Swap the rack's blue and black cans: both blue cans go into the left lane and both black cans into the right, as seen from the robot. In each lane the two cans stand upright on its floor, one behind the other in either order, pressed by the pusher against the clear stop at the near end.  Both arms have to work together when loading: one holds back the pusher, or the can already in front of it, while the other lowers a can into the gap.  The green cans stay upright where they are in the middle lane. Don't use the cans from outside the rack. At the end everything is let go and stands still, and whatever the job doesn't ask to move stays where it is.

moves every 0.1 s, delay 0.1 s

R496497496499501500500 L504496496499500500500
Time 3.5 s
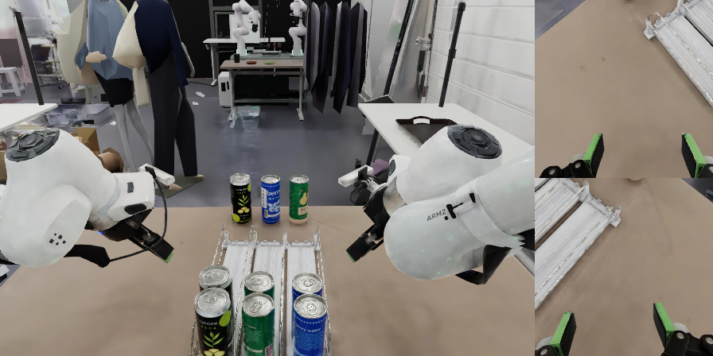C525 R544616408480584551578483560081e593509284 L437617409520585550583512446081e388509284

R492493492499503500500 L509492493498500501500
R486486485498505501481 L517483486496500501486
R483483481497506501481 L520478483495499501486
R484485481496506500484 L519480484495499501490
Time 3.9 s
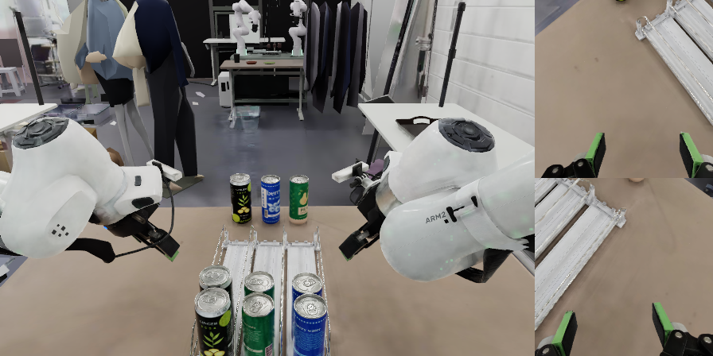C525 R539612404481585550581485556074e592509279 L442613405519587546583511446073e388510281

R483487482496507500492 L520485483494499501500
R482489482496507501500 L521488482494499501500
R480488480497507502500 L523486481494499501500
R482487480497507502500 L522485481494499501500
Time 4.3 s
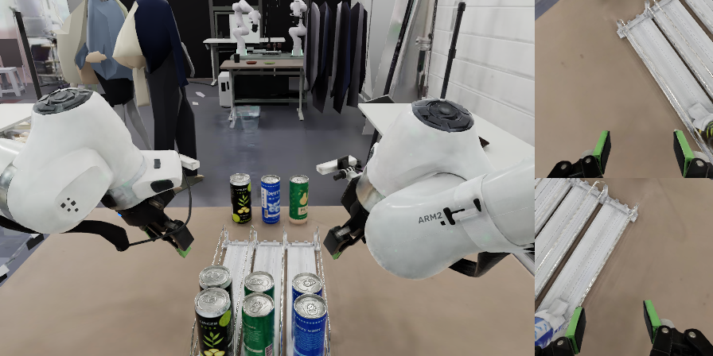C525 R531607396484587547587490549062e591511270 L451606397517590539584508446068e387510275

R475480474496509502500 L528480477493499502500
R468473468494510502500 L536473472492499502500
R464468464494511503500 L540467467491499501500
R466469465495511503500 L538468468490498501500
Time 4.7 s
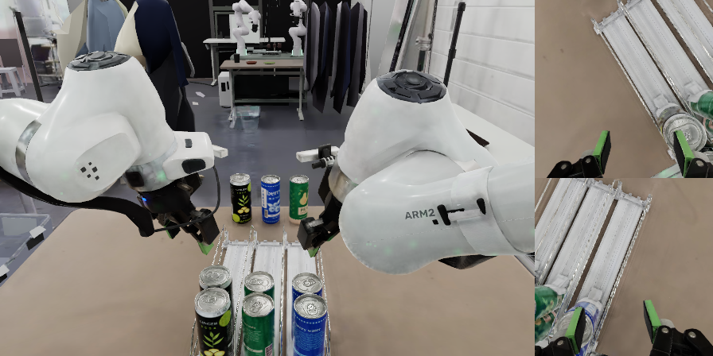C525 R519597384487589543593496537062e591513262 L464597387515594530584504447068e387511273

R478481478497507502500 L524480480493498501500
R489490488498504501500 L514490490496499501500
R499499499 L503500499
hold
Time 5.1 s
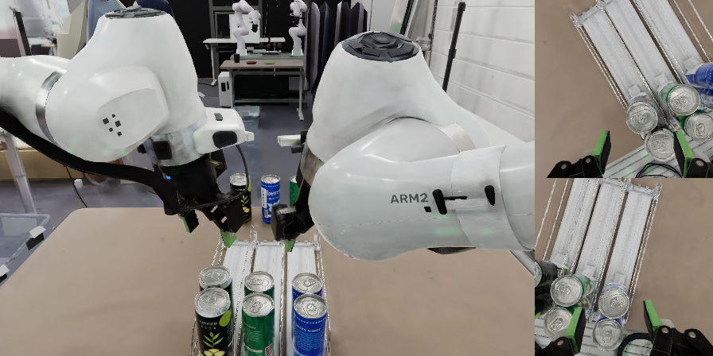C525 R511590376488591541596500529062e591514257 L473590379513597522585501448068e388511274

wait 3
R499502499 L500502500
R499505498 L499505501
R499519498 L499519501
R499532499 L500532501
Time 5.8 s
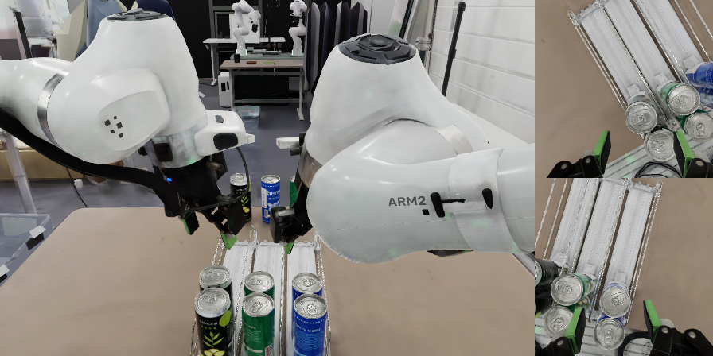C525 R511592375488591540596500528062e591514258 L473591379513597521586500448068e389511274

R499535500 L501536501
R500532501 L501533502
R500532501 L500531502
R500532501 L499531501
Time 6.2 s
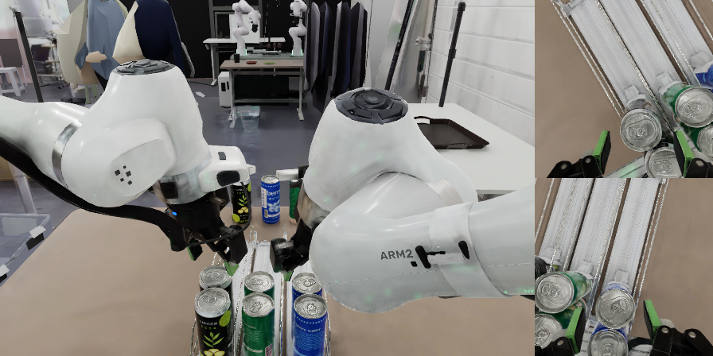C525 R511606375488591540596500528062e589513261 L473605379513597521585500448068e391510278

R500525502 L500526501
R500518502 L499519501
R500510501501499500460 L499511502501499500460
R500505501501499500460 L499506502501499500460
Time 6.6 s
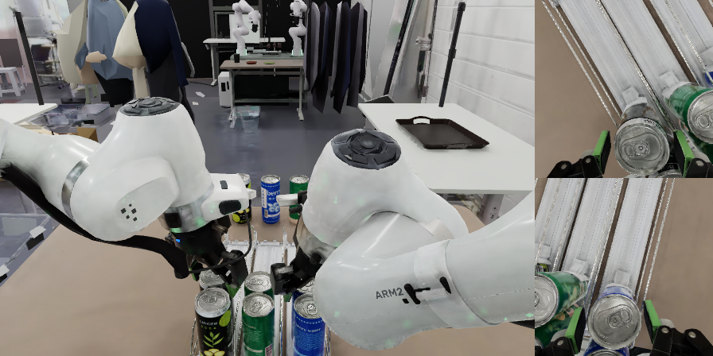C525 R511616375488591540596500528061e586512266 L473615379513597521586500448066e393510281

R500498500501500500460 L500498501501500500460
R501496500500500500460 L499495500501500500460
R501478500500500500460 L499477500501500500460
R500461500500500500460 L499460501500500500460
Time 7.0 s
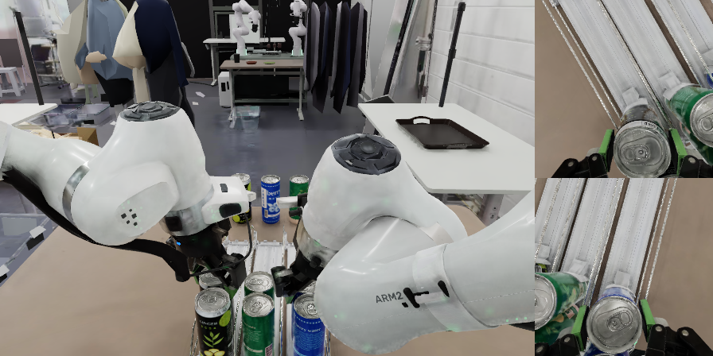C525 R511615375488591540596500529053e586512266 L473615379513597522586500449058e393510281

R500446499 L499444501
R500446499 L499444501
R501466500 L489465501500506500490
R501487499 L480487501500511500490
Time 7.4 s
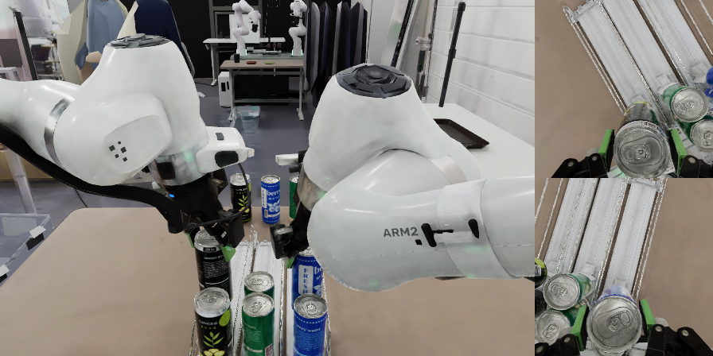C525 R510596375488591540596500528053e590514259 L472595380513597522585500447058e389510275

R500501499500495500490 L471501503500513499490
R499499500501491500490 L470499503501515499490
R499498501500488501490 L468497502500516499490
R499500501500486501490 L467499501500516499490
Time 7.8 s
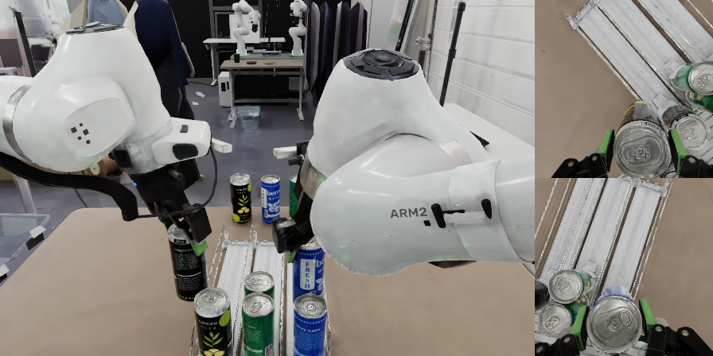C525 R511594375485591539593499537053e592514259 L461594381517597519573501431058e383511271

R498500501500486501490 L471506502500518499490
R499499500501487501490 L473512501500519499490
R499498500500487501490 L482522501500516499490
R499498500500487501490 L489526502501514499490
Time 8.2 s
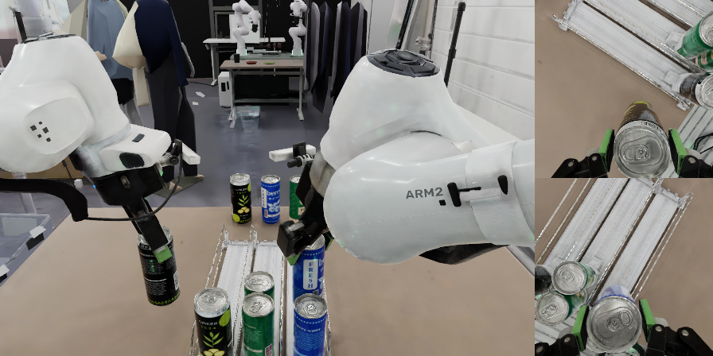C525 R510595375478591535584499554053e596513262 L448598381521597513552500415058e378512270

R499499501500486501490 L498532500501512500490
R498499500500485501490 L500534501500511500490
R499499501500488501490 L502526502500508499490
R499498501500487501490 L502520502501506498490
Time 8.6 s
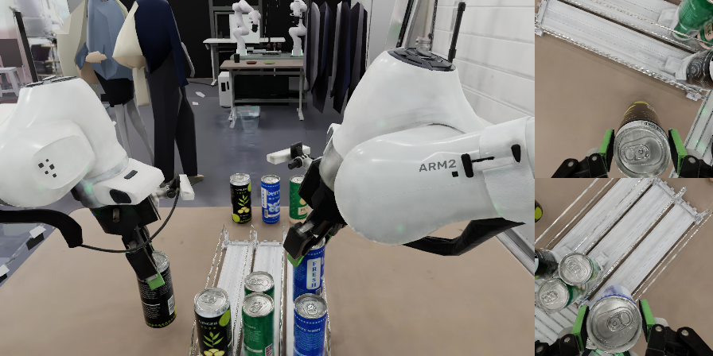C525 R510595375471591530571500570053e600512265 L447611381523597509537500407058e378511275

R498498500500485501490 L501518501501507499490
R498498500500485501490 L500514500500504499490
R499498501500486501490 L501506502500502500490
R499498500500486501490 L501498501501501500515
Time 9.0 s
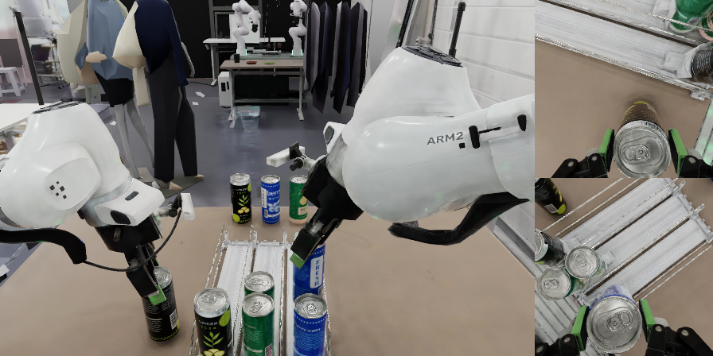C525 R510595375465591524555499584053e603511269 L447618381524597507530500405058e379510280

R499498500500486501490 L500498500500500500515
R499499500500485500490 L500487500501500499520
R498499500499484500490 L501477499501501499514
R499498501499487501490 L506476494501503498505
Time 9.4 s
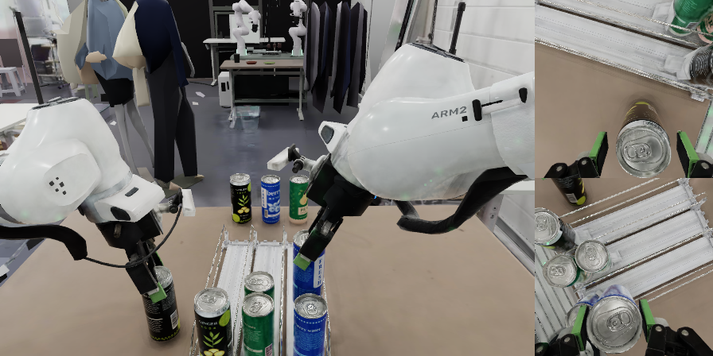C525 R510595375461591516535499594053e605511272 L447615382525596508529500404076e379511279

R499497501500491501490 L512482491501504497500
R499496499500492501490 L519486488501507495500
R499493499500491501490 L522484486501508493500
R499481501500489501490 L531477480501511490500
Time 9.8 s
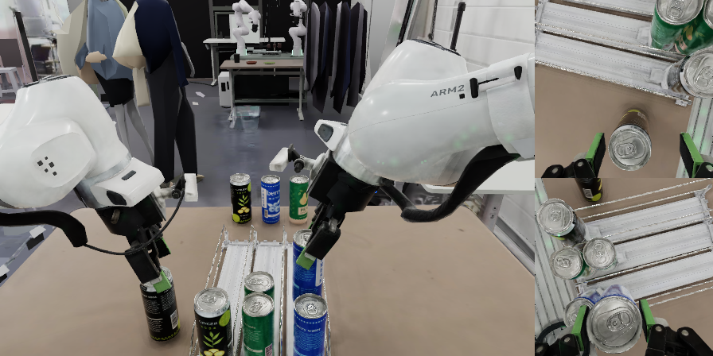C525 R510594375459591509521500598053e605511275 L454607378531595507522500402078e375512275

R499472501500487500490 L538472475502514488500
R499466500499490500490 L542469473501515487500
R501467501499495500490 L540470474500515487500
R500479501 L526481484499509491500
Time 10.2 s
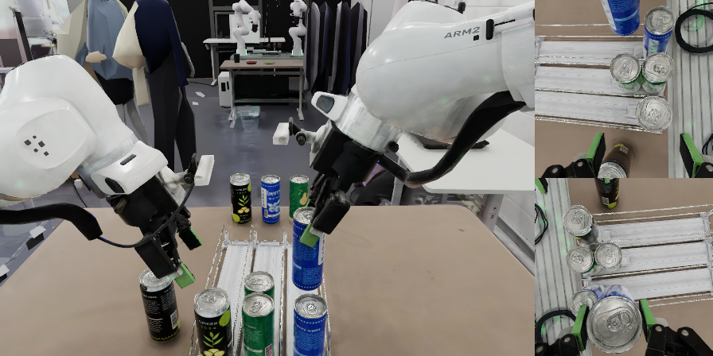C525 R509583375458591503507500600053e606511277 L470595367548588501501501400078e369513274

R500489499 L511492493499504496500
R501498499
hold
hold
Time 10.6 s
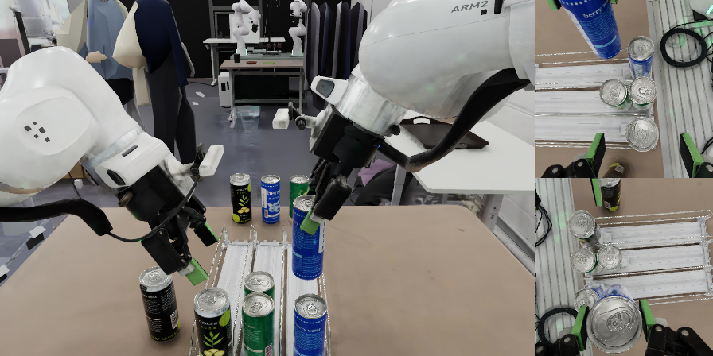C525 R509579375458591502506500600053e606511277 L475592364553585497495500400078e367514275

hold
hold
hold
hold
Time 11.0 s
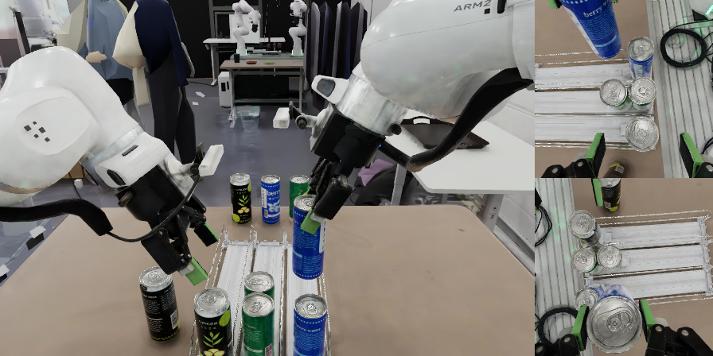C525 R509579375458591502506500600053e607511276 L475592364553585497495500400078e367514275

hold
R500500499 L502506500
R500500498 L504512499
R499500494 L504525500
R499500491 L502534501
R499500491 L500534501
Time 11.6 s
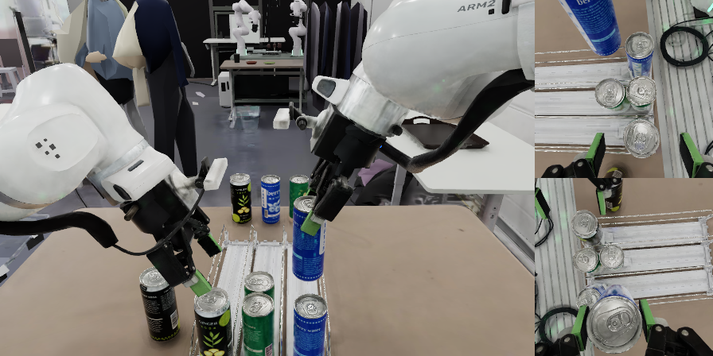C525 R509579374458591502506500600053e608511276 L476599364553585497495500400078e368513277

R500500491 L501530501
R499500491 L501529500
R499500490 L500526501501500500489
R499500490 L500521501501500500489
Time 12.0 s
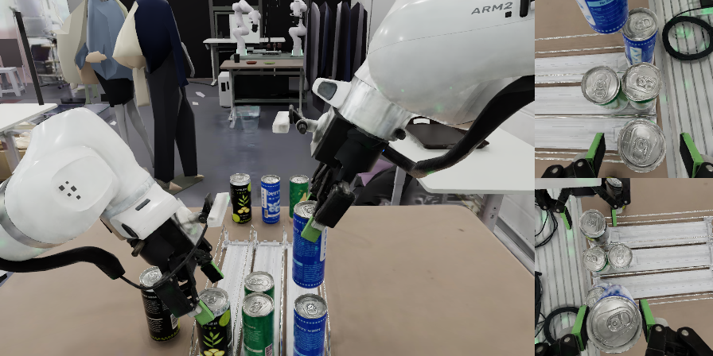C525 R509579369458591502506500600053e609512273 L476612364553585497495500400077e372512282

R499501490 L501509501500500499460
R499500489 L500505501500500500460
R499500490 L500498503500500500460
R499500490 L500493505500500500460
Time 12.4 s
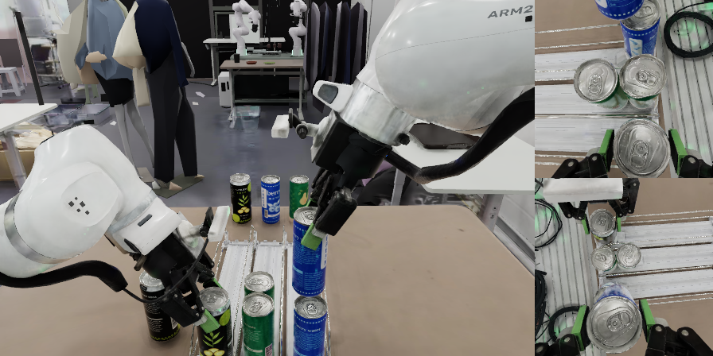C525 R509579365458591502506500600053e611513270 L476616364553585497495500400058e374511285

R493501493 L501493516500500500460
R487500495 L501495527501499500460
R475500500 L502499536
R466500503 L503499538
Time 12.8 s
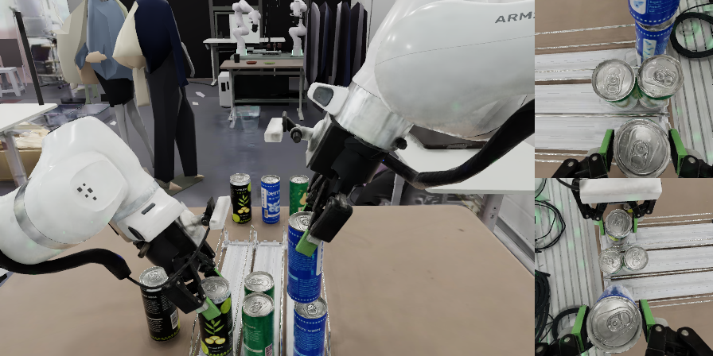C525 R506579362458591503506500600053e611513270 L476614370553585497495500400058e376511287

R464500505 L503498535
R466500504 L502498536
R466499503 L502498537
R466500502 L502498535
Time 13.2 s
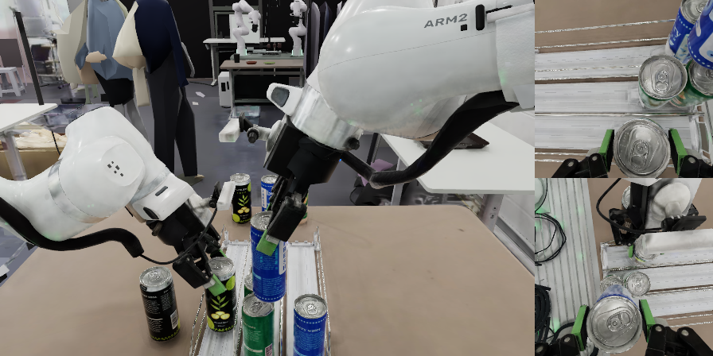C525 R492579363458591503506500600053e604510277 L476615384553585497495500400058e385510295

R465501503 L502498535
R465500504 L502498535
R467500503 L502497535
R473509503 L501497525
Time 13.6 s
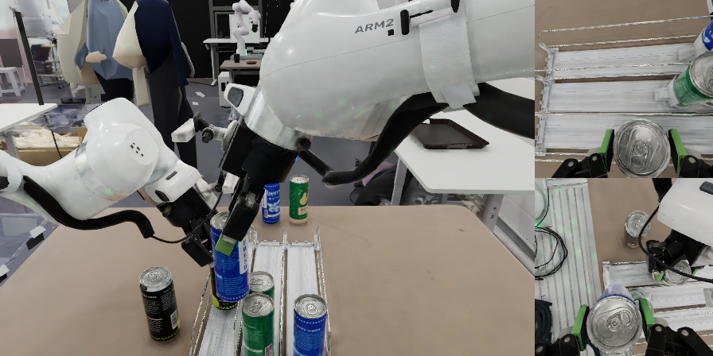C525 R478579363458591502506500600053e595509283 L477615398553585497495500400058e393511302

R479516503 L501498514
R487525503 L500498506
R493530502 L500498504
R499534501 L500498503
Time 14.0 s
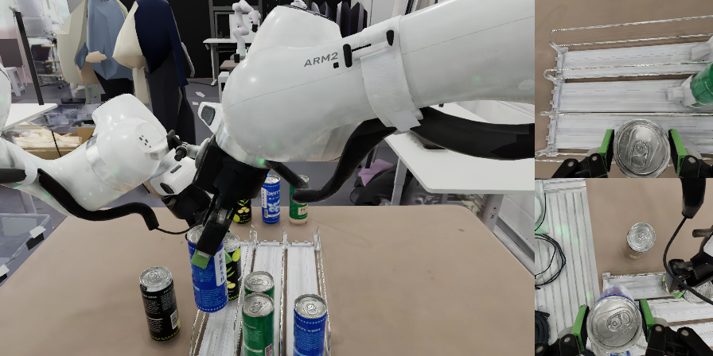C525 R471587364458591502506500600053e589509288 L477615402553585497495500400058e397512305

R498535500 L500498503
R498532501 L500498502
R498533502
R498533501
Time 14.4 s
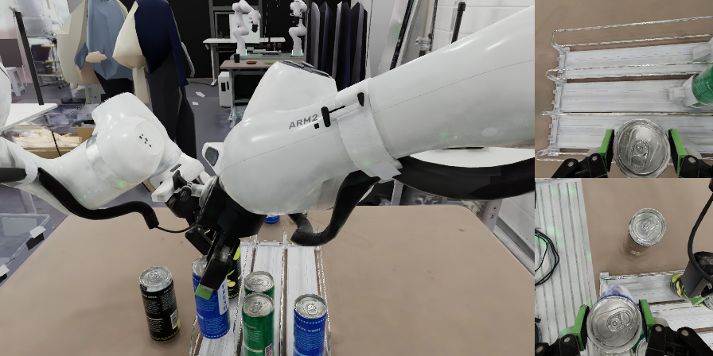C525 R471601364458591502506500600053e586510291 L477614403553585498495500400058e397512305

R498532500
R498527501
R499522501
R499514501
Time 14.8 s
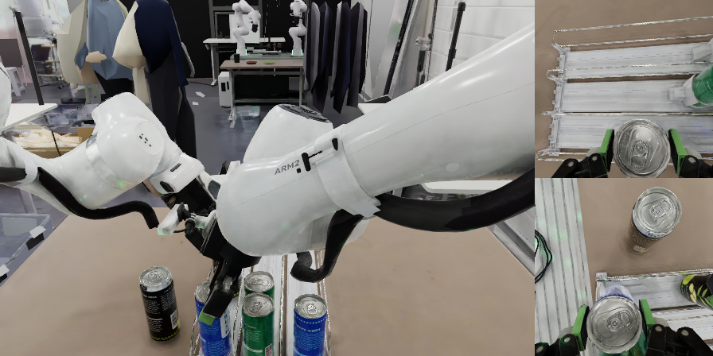C525 R471613364458591502506500600053e582510294 L477614403553585498495500400058e397512305

R498507500
R499501500500499500514
R499500500500499500512
R501490501500500501512
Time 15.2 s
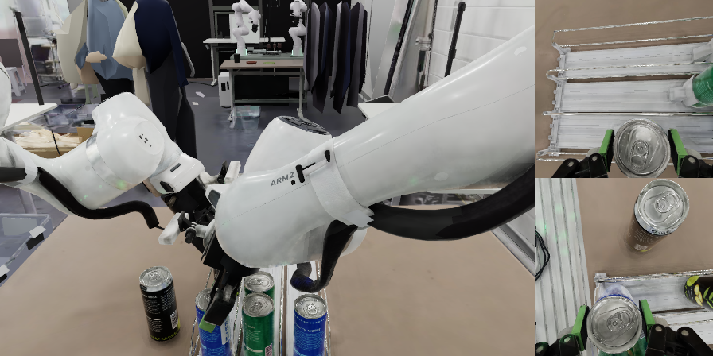C525 R471615364458591502505500600055e581510295 L477614403553585498495500400058e397512305

R503481500500500501507
R516480498499500501500 L500500496
R525484497499500502500 L500500492
R532489498500500504513 L499498483
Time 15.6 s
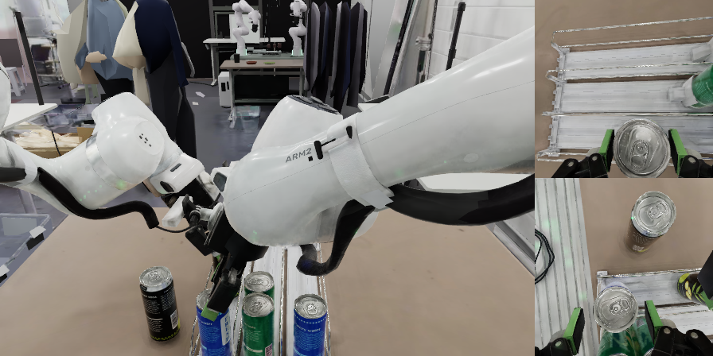C525 R474608364456590503506500600064e586510291 L477614402553585498495500400058e396512305

R533489496500500504513 L498495476
R530491496500500503511 L498494475
R530489496500499503500 L497488476
R530488496500499504500 L498482476
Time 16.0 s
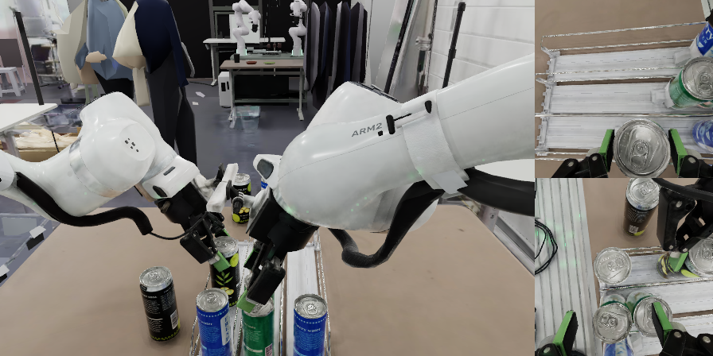C525 R486602363451587503506499600077e598509282 L477611394553585498495500400058e390510299

R531488496500500504500 L498478476
R529482496500500504500 L497465480
R528476496500500504500 L497453486
R530471497500499503500 L498440493
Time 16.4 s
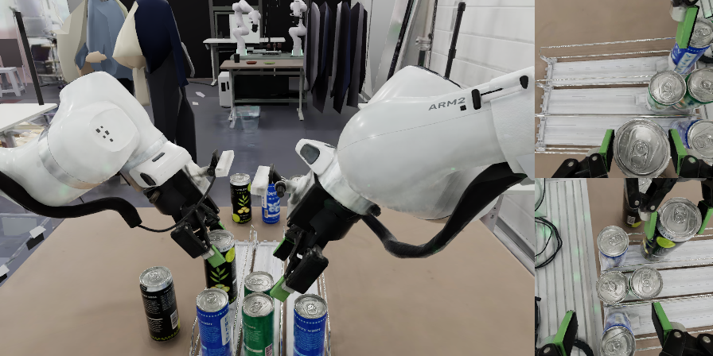C525 R498595362446584504506499600077e609512274 L477599386554584498495501400058e381510291

R530472497500499503500 L498443496
R519483498 L499467499
R510493499 L500485499
R502502500 L499500498
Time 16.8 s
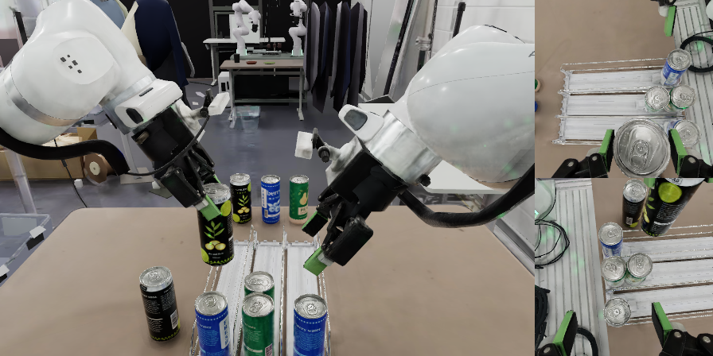C525 R508584360442582503505500600077e618516265 L476578385554584498495501400058e376511286

R501502501
R500502501 L500501498
R500502501 L500502498
R500502501 L500502498
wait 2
